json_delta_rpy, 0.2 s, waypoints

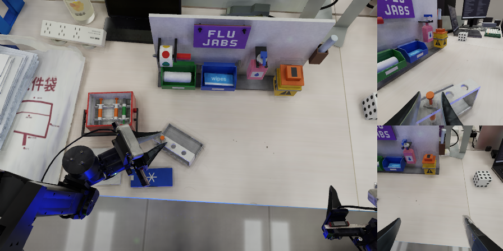R 233 -295 208, 87 7 -50, 9 -100 1, 83. L 346 85 85, 52 -84 -11, -85 -53 0, 26. Camera 162 13 759, 31 1 -95, 5 -100 1

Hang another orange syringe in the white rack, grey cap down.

{"right": {"position": {"x": 0.0, "y": 0.0, "z": 0.2}}, "left": {"position": {"x": -9.9, "y": 17.5, "z": 1.2}, "rotation": {"roll": 0.0, "pitch": 0.2, "yaw": -0.1}}}
